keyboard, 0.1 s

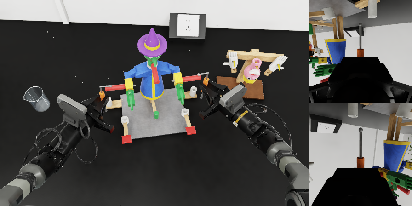R 161 669 437, -59 7 80, -80 5 -60, 13. L -144 675 391, 48 12 87, -87 -3 49, 13. Camera 824, 1 87 49, 100 -1 0

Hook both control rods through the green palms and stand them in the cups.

R> r6 s4 q4 l1 x13 L> d2 r2 s3 e4 x13
